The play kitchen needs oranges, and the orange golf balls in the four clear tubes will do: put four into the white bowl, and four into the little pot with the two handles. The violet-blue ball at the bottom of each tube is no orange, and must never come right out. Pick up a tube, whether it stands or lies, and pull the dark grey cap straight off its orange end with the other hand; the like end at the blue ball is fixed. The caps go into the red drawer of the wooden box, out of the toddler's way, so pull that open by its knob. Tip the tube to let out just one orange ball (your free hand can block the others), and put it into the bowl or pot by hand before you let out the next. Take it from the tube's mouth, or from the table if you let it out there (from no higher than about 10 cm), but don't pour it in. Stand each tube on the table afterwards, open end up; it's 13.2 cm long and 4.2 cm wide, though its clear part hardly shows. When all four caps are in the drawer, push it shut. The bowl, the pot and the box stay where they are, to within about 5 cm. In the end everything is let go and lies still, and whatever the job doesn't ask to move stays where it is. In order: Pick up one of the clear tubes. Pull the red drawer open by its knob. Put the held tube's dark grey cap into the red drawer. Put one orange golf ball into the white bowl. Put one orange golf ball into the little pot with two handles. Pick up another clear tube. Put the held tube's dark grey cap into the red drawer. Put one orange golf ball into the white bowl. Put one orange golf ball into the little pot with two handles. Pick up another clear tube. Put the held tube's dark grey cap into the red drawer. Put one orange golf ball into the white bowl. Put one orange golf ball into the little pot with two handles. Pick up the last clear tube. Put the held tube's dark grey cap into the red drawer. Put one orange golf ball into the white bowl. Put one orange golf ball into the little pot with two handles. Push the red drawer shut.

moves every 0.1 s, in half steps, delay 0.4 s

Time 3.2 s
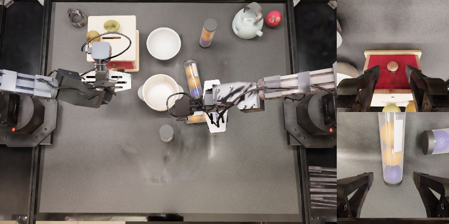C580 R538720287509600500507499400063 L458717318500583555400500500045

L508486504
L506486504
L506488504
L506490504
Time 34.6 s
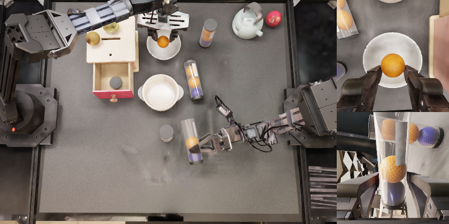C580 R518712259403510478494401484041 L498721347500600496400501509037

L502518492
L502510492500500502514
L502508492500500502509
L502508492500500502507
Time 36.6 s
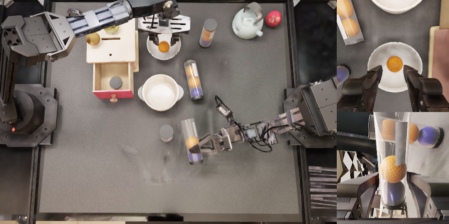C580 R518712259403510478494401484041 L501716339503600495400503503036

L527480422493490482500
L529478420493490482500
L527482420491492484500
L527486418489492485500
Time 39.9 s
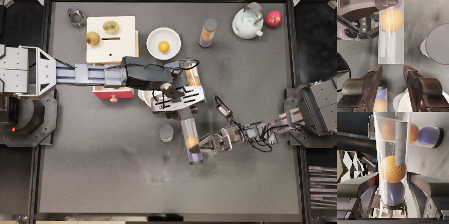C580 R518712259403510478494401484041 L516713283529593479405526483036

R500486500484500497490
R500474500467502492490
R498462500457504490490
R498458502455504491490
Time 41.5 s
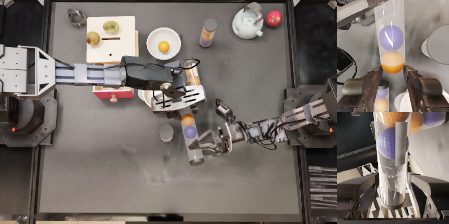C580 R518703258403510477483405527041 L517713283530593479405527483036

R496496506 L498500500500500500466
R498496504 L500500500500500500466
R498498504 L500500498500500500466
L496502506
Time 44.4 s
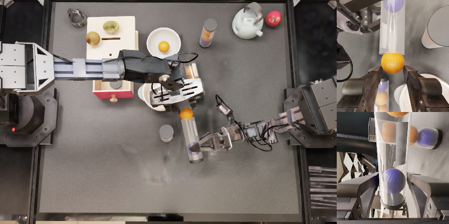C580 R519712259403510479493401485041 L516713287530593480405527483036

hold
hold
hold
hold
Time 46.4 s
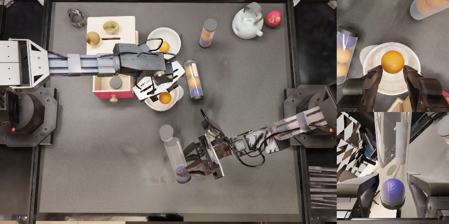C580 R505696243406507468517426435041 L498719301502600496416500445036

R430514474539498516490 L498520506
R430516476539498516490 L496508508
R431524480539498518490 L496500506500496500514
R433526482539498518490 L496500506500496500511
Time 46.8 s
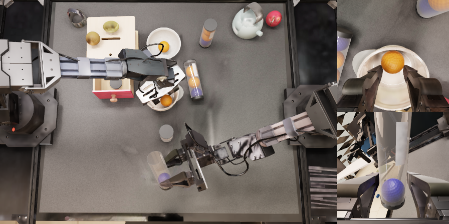C580 R493697238406506466526448419041 L498727301501600497417499444036

R433538488537500518490 L496498508500496500509
R433542492537500516490 L496498508
R454528499523502511490 L496498506
R462532498512502507490 L498486506
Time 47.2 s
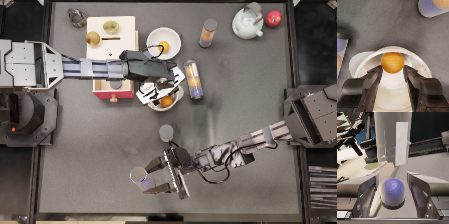C580 R482702233406505465532474409041 L498729300502600496417499444045

R462548500508502506490 L498476506
R462554500508502506490 L500468508
R470542502504502506490 L501442512
R480532505 L501420518
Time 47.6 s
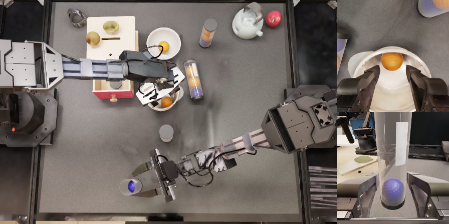C580 R474710230406505466534493406041 L498729300501600496417499444045

R486512505 L503428518
R490508505 L504426508506508492516
R490508507 L504422498507516488516
R492506508 L509424475509528481509
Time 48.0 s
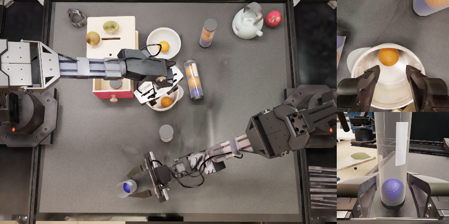C580 R470721229406506466534498406041 L496723301499600496418497444045

R494504508 L512436457511536477500
R496506508 L509454443511542479500
R496506508 L508462439513542479500
R496504508498502496524 L507464442513542481500
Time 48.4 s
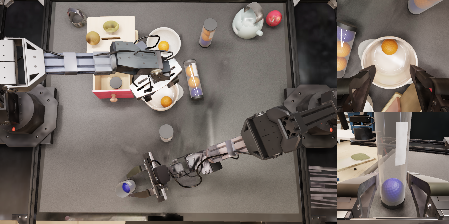C580 R469723229406503466534498406041 L496711301504600499414503449061

R496504508498502496524 L505466444513542481500
R498502508500502498520 L507464451511536481500
R498494504 L506466460509530483500
R515488509 L505476476505520490500
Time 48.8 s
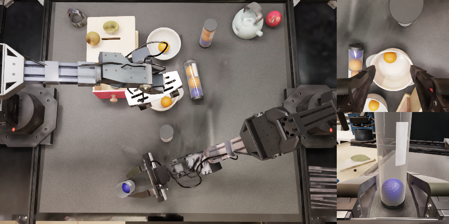C580 R469723229406503466534498406043 L497705291516599503405516472061

R531482512 L503486490504510494500
R555478513498498500500 L504492500502504496500
R571466510 L502494502
R572466506498496502500 L502494502
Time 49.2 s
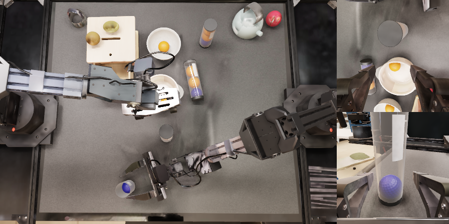C580 R469725230406505466534498406063 L497701283524597504404525490061

R577470508 L502494500
R583476507 L502496500
R589480507500494502500 L502496502
R562484498
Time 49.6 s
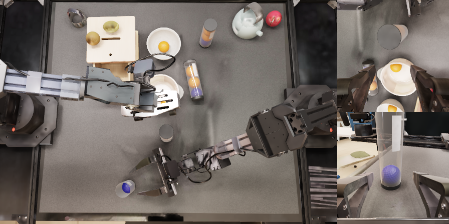C580 R479724234406506466533498406063 L497700283525597504404525490061

R557484509
R567484518500498500500
R578482527
R553484519
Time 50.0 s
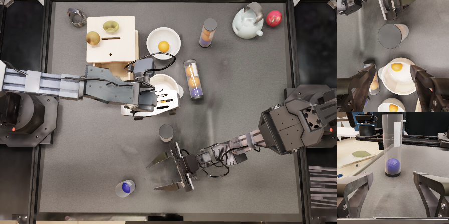C580 R492722237406506466534498406063 L498700283526596504404526491061

R550486527500502500500
R555490543502506498500
R563488554502506498500
R544492539
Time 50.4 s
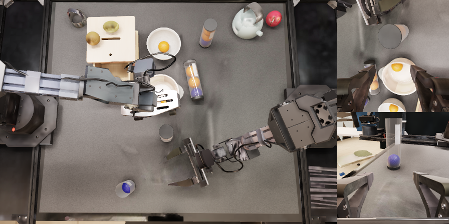C580 R502720241407506465535498406063 L498700283526596504404526492061

R539492546500508500500
R543494556502510500500
R548490569502512500500
R533494550502510498500
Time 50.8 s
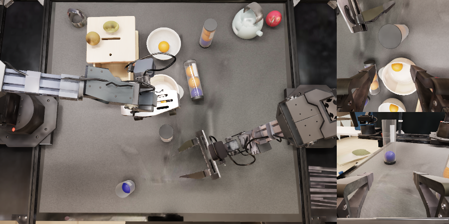C580 R510719248406508468532497405063 L498700283526596505404526492061

R519498547502510498500
R511500547502512498500
R507500552502512498500
R505498546502512498500
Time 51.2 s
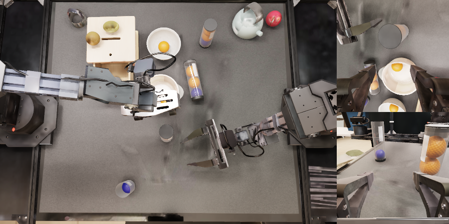C580 R516718258404508475525497403063 L498700283526596505404526492061

R506500536502508498500
R509502523502506498500
R505504520
R501502514502504500500
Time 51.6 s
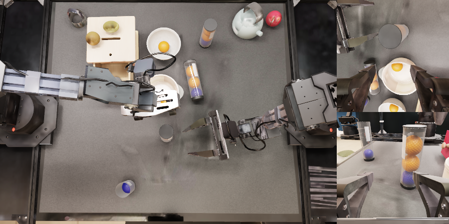C580 R516717265402508481519497402063 L498700283526596505404526492061

R499504514
R499504510
R496504508502502498500
R497506510
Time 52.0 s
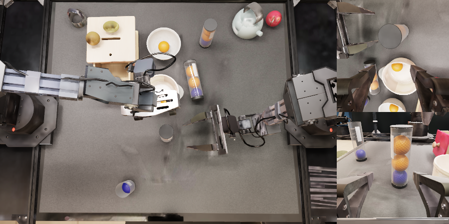C580 R516717269402509485515497401063 L498700283526596505404526492061

R494504508502502498500
R494502508
hold
hold
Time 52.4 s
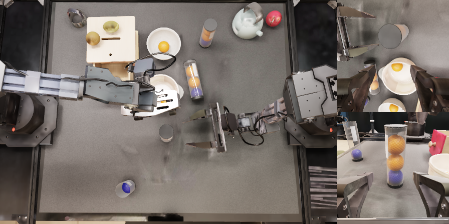C580 R515718271401509486514498401063 L498700283526596505404526492061

hold
hold
hold
hold
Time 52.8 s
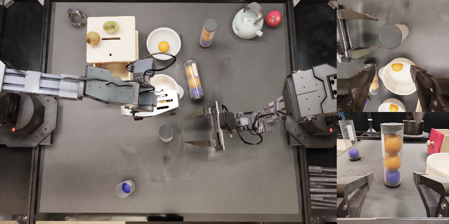C580 R515718272401510487513498401063 L498700283526596505404526492061

R486502497
R472506496
R453512493
R443520491
R445522491
R451520491
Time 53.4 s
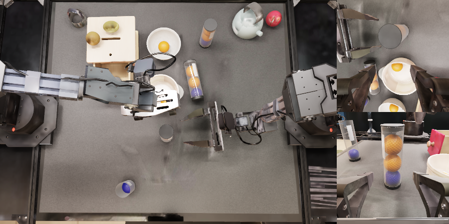C580 R513718272401509487513498401063 L498700283526596505404526492061

R461518492
R467516492
R480514495
R492510496
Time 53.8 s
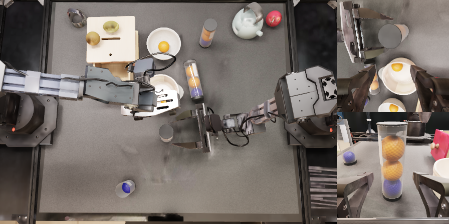C580 R503720271401509487513498401063 L497700283526596505404526492061

R498508496
R500506496
R500506496
R500504496
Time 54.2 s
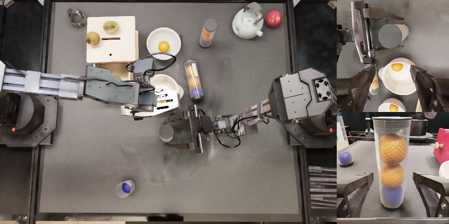C580 R499721270401509487513498401063 L497700283526596505404526492061

R500504498498500500460 L504490492
R500502496498500500460 L509478485
R502490496500500500460 L518462469
R504476498500500500461 L527450452
R504472496500500498461 L525460454
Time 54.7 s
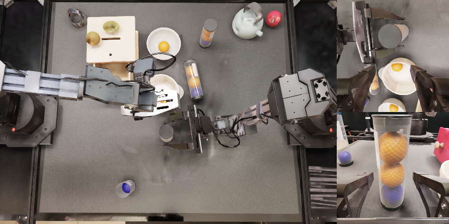C580 R498722270401510487513498401050 L498699283526596505404526492061

R525460486500496492461 L527468450
R545454473501492484490 L533470444502502502500
R554452465501490480490 L533470442
R558466461501488480490 L533482444
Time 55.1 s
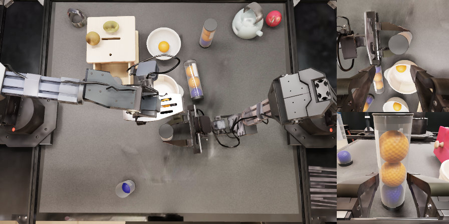C580 R498721270401511488512498401041 L501692278527596504404527491061

R554478467499490484490 L529492454
R549488473499492486490 L528498462
R541488476501492488490 L522500469
R535490478501494490490 L518500473
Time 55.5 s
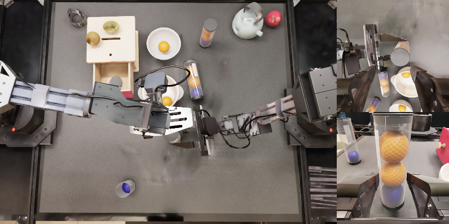C580 R506715266404522484516498401041 L506685267526596504404526493061

R527490482500494492490 L513502481
R523492485500496494490 L511508485
R519494489500496496490 L509510489
R517492487 L510510491
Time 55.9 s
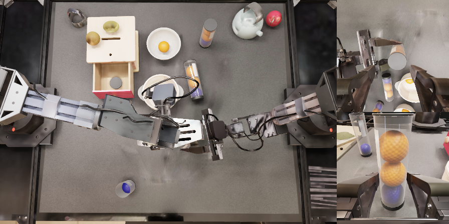C580 R512713263407530480520497402041 L510685262526596504404526493061

R517492489500496496490 L510508491
R517492487 L510508493
R517496489500496496490 L510510491
R515494487 L510508491
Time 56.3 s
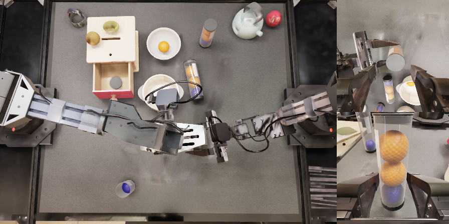C580 R515713261408534478522497402041 L511685260526597504404526493061

R512494493 L506506492
R508494494 L504504496
R506494494 L504502496
R506494494 L502504498
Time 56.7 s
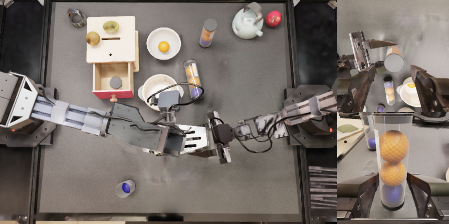C580 R517712260409536477523496403041 L513687259526597505404526493061

R506496494
R504496496 L502502498
hold
hold
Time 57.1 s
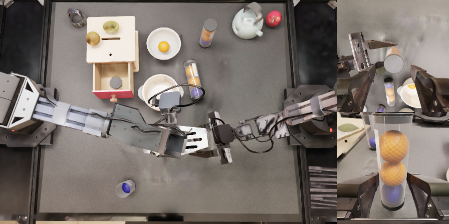C580 R517712260410536477523496403041 L513687259526597505404526493061

hold
hold
hold
L502508500
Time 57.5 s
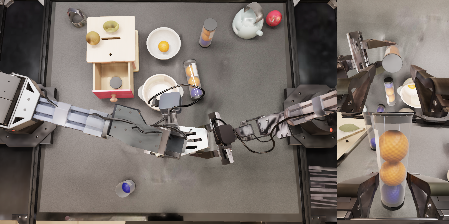C580 R518712259410536476524496403041 L513687259526596505404526493061

L504516500
L506524502500498500500
L504532502
L502534506
L502534506
L500524506
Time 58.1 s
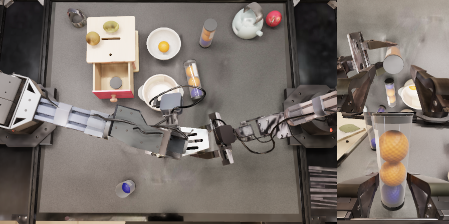C580 R518712259410536476524496403041 L514688258527596505404527492061

L496516506
L494510508
L494508504
L494508506
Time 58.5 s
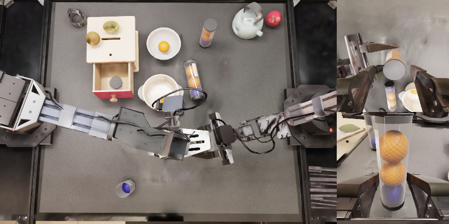C580 R518712259410536476524496403041 L516692258527596504404527492061

L494508508
L496506506500498502460
L498502504500498502460
L500500504498498500460
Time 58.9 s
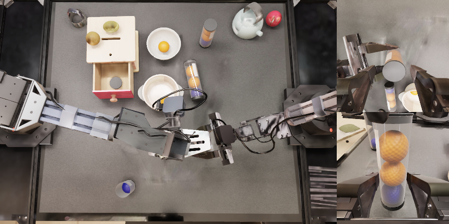C580 R518712259410536476524496403041 L515693258527596505404527492061

L500500504500500500460
L500500502500500500460
L500500504500500502460
L498490500
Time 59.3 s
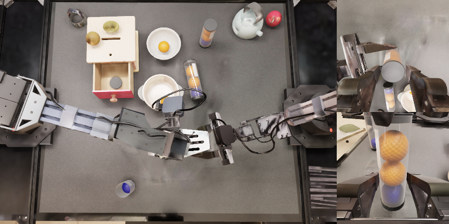C580 R518712259410536476524496403041 L515694258526596505404526492045

L498480502
L496466498
L494454496
R502506498 L479444511502504500490
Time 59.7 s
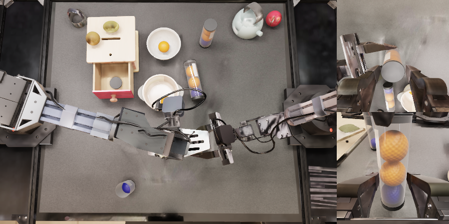C580 R518712259409536477523496403041 L515693258525597505404526492044

R504510498 L461434522502506500490
R502506498 L448450541504506500490
R500506500 L441474552504508502490
L439490558506508504490
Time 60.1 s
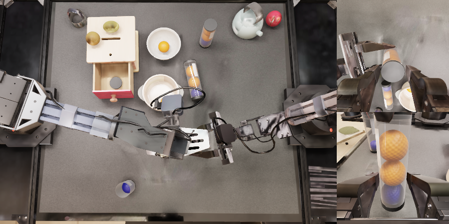C580 R518711259409535477523496403041 L513690259523597505403523492044

L458492541504506502490
L458496541504506502490
L451502545504506504490
L445504555506506504490
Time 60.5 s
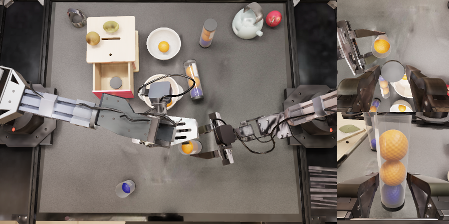C580 R518711259409535476524496403041 L504685266521598507402521495044

L460504542504504504490
R500500502490502499490 L460508540504504504490
R500498500482504499490 L455514545504504506490
R498498502476506497490 L445518555504504506490
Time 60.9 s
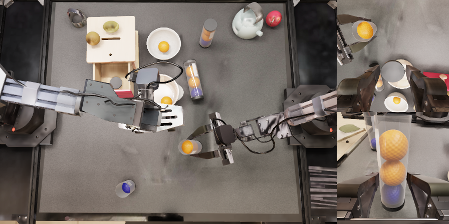C580 R518712259410536476524496403041 L496685274518598509402518498044

R500502506482506497490 L460510542
R498500508482506499490 L462512540502502504490
R501500510478508499490 L455518545502504506490
R501500510474508498490 L447522555504502508490
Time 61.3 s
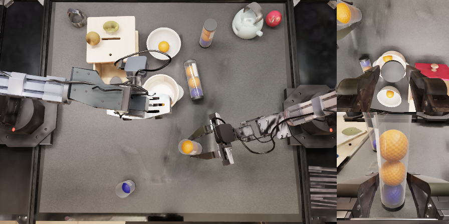C580 R518711258410534474523487403041 L487688284514598511401514500044

R501500510480508497490 L462516540502500506490
R501500510480508499490 L462520540502500506490
R500500508478508499490 L457524545502502506490
R500502508474508498490 L449528555502500508490
